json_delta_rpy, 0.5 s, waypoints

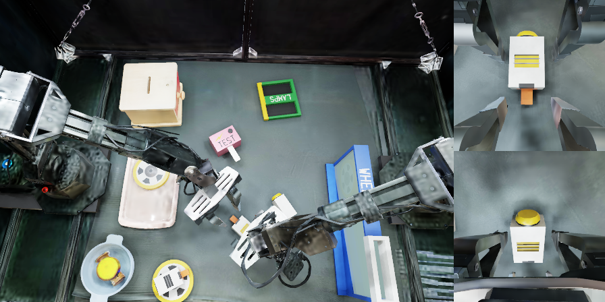R -130 -19 24, 11 14 -98, -76 65 1, 55. L -91 30 42, -31 -38 -87, -77 64 0, 44. Camera -201 28 784, 36 2 -93, 4 -100 -1

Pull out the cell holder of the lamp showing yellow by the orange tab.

{"right": {"position": {"x": 0.4, "y": -0.3, "z": -0.7}, "rotation": {"roll": 0.2, "pitch": 0.0, "yaw": -0.1}, "grip": 0.88}, "left": {"position": {"x": -2.6, "y": -3.2, "z": -6.1}, "rotation": {"roll": -0.5, "pitch": 0.3, "yaw": 0.0}, "grip": 0.67}}
